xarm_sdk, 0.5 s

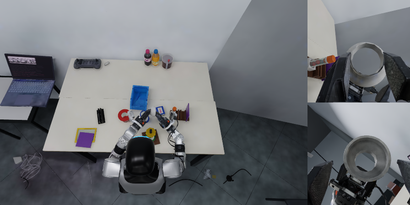R 316 -73 214, 48 67 57, 65 17 -74, 82. L 325 -27 229, 80 -60 4, -18 -17 97, 39. Camera -102 -35 1129, 48 -2 -88, 0 -100 2
right.set_servo_cartesian([315.8, -72.7, 213.7, -52.3, -20.6, -50.7])
right.set_gripper_position(837)
left.set_servo_cartesian([324.9, -27.5, 228.6, 87.8, -14.1, 53.5])
left.set_gripper_position(394)

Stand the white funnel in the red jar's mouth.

right.set_servo_cartesian([327.1, -59.6, 222.7, -52.6, -20.2, -51.0])
right.set_gripper_position(293)
left.set_servo_cartesian([324.6, -27.9, 228.8, 87.8, -14.1, 53.5])
left.set_gripper_position(0)
